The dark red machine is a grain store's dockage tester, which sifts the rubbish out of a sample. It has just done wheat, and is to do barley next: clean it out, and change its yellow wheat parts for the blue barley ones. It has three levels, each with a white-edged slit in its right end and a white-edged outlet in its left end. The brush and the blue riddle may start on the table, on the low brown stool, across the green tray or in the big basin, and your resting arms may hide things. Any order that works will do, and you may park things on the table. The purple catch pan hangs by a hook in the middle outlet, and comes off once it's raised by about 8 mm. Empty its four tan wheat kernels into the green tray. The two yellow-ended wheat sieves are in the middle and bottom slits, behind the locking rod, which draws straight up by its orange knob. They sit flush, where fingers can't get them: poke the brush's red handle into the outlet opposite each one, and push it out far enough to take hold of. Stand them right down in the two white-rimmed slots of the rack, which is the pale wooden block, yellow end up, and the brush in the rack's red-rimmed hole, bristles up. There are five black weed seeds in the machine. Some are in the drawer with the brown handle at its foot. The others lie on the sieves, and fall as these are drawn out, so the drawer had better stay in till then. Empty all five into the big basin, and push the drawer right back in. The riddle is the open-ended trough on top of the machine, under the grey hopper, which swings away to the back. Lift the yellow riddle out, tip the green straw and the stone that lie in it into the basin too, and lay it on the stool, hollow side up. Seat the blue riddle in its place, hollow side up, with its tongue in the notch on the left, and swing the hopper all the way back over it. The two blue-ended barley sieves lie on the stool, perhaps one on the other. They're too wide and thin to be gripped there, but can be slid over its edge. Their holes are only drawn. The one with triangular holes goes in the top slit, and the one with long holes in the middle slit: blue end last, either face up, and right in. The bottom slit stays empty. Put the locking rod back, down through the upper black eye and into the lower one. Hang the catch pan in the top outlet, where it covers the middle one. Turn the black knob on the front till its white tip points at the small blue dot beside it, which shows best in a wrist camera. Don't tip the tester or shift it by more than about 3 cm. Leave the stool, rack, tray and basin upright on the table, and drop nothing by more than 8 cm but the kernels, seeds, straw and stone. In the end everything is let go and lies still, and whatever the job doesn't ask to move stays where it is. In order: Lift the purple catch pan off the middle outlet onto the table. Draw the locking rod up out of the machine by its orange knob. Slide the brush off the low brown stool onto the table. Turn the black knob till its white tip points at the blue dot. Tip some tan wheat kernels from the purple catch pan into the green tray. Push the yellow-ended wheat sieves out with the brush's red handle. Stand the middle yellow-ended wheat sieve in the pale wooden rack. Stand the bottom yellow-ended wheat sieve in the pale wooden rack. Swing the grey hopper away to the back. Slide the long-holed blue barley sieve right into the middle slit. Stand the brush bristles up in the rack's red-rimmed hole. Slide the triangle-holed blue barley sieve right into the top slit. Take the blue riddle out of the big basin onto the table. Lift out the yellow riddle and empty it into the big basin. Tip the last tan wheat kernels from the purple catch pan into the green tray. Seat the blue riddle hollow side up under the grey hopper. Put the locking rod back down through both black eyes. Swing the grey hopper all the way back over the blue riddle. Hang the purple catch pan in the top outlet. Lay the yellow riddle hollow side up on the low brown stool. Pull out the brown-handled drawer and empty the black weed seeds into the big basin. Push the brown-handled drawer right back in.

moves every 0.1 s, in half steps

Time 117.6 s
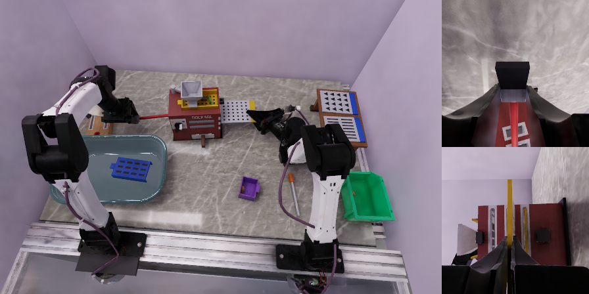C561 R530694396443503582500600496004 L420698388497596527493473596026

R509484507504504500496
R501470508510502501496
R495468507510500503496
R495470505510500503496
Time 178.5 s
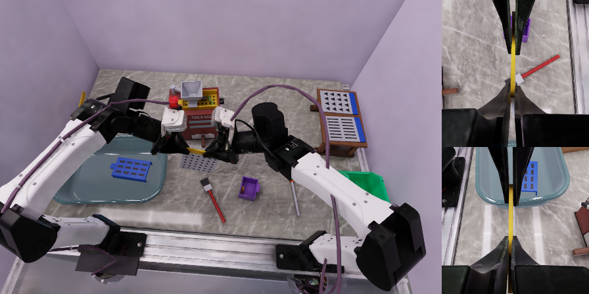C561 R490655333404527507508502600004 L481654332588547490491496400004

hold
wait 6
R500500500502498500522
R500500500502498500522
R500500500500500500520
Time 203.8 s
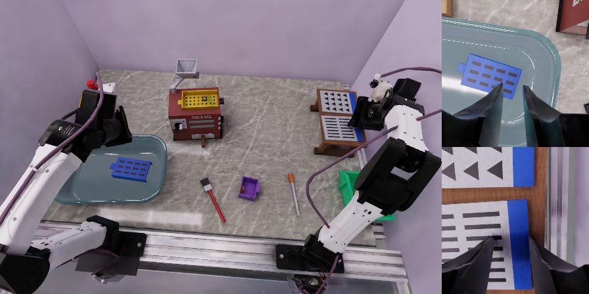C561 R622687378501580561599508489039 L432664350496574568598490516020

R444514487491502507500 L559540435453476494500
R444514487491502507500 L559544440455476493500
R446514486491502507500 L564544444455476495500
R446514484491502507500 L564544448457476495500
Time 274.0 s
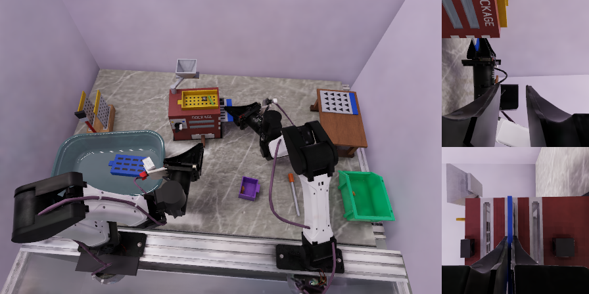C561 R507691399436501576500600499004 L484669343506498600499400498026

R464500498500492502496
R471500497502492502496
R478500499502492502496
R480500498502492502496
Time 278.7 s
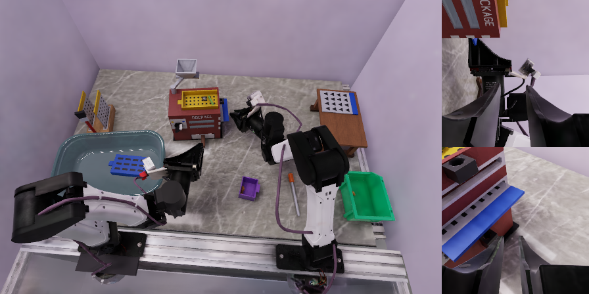C561 R515692397436504577577504563016 L484669343506498600499400498026

R527480491503540494500
R523478487502538496500
R521476487502536496500
R523478489502538498500
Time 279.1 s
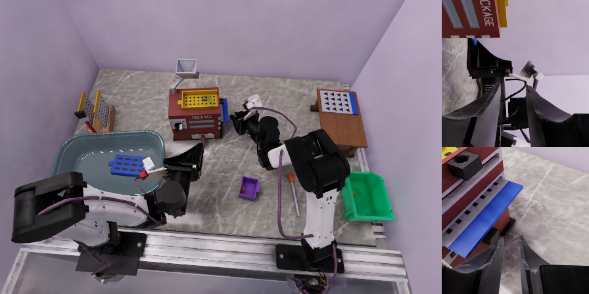C561 R515692394446506584584502554016 L484669343506498600499400498026

R525480491502534498500
R526482495502526500500
R526484499502520500500
R526482501504516500500
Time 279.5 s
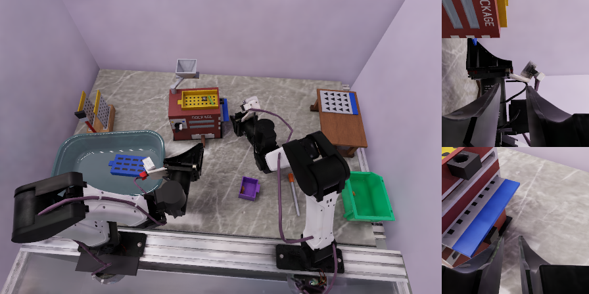C561 R515692393452507588588502548016 L484669343506498600499400498026

R522480499504514500500
R520480500504512500500
R516480500504510500500
R510484501504506500500
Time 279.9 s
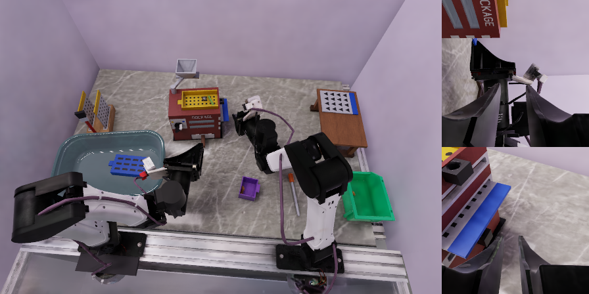C561 R517690393457506590590501543016 L484669343506498600499400498026

R504496500
R502506498
R498506498
R496504498
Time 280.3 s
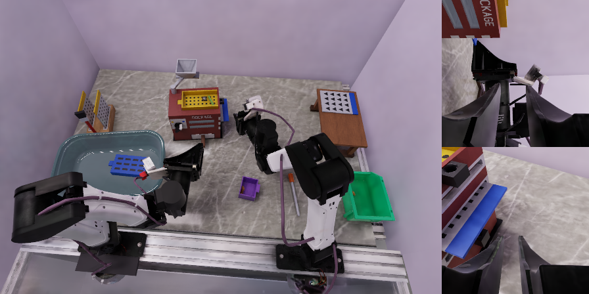C561 R518689393458506591591500542016 L484669343506498600499400498026

R496502500
R496502500
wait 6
R480502498
R462500499500500502500
R447500498
R446500502
R457504509498506502500
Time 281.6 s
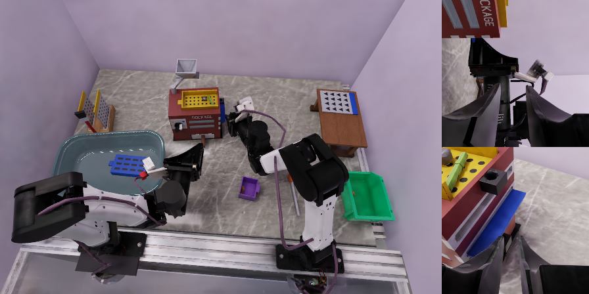C561 R509688391455504589589500545016 L484669343506498600499400498026

R465508510496508500500
R469512510496508500500
R471514510494508501500
R483516510494506499500
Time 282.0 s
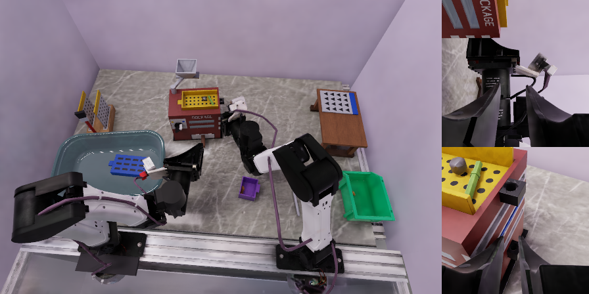C561 R505688392458504591591499542016 L484669343506498600499400498026

R487514506494504501500
R486512502
R486512502
R486512502
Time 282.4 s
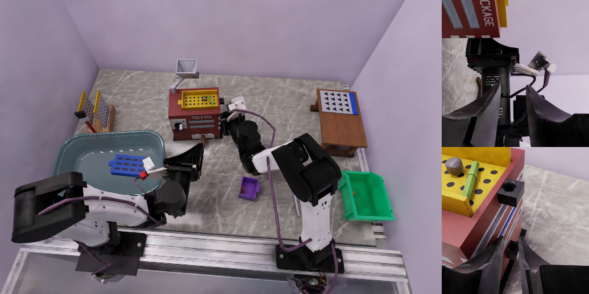C561 R505688392460504591592499540016 L484669343506498600499400498026

R486512502
R504512503
R516510502
R528506501
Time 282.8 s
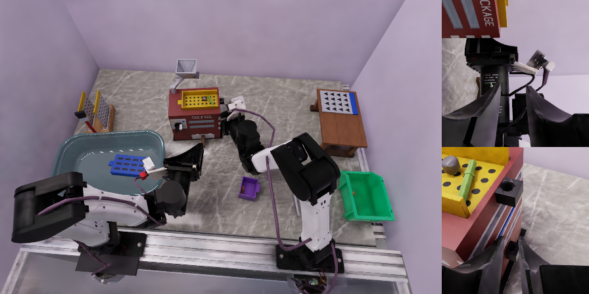C561 R505689393460505591592500540016 L484669343506498600499400498026

R530506500
R536506500
R540506499
R544506499
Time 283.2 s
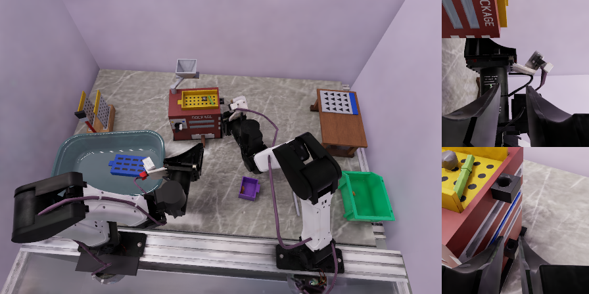C561 R506690393457506590590501543016 L484669343506498600499400498026

R546500500
R546496500
R547492502
R542488501
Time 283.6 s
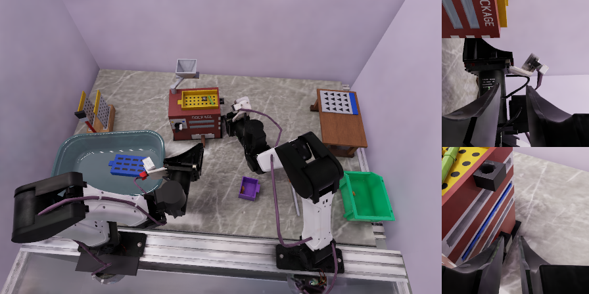C561 R509692393457508590590501543016 L484669343506498600499400498026

R534484500504504502500
R530482498504504502500
R526480499506504501500
R526478499506504501500
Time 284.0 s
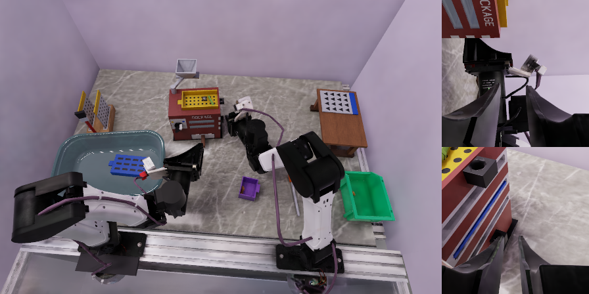C561 R510692393457509590590501544016 L484669343506498600499400498026

R526478499506506501500
R522478499506506501500
R516470502508504503500
R509474505508502503500
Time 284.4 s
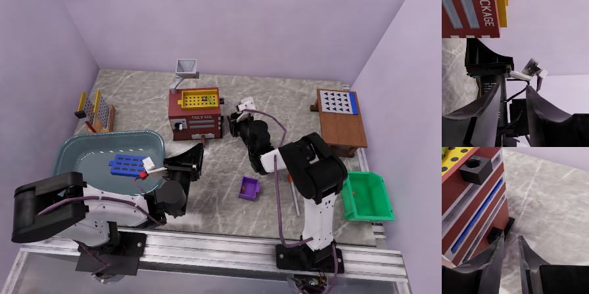C561 R513691392457507590590501543016 L484669343506498600499400498026

R504486502
hold
R500508498
R500508500
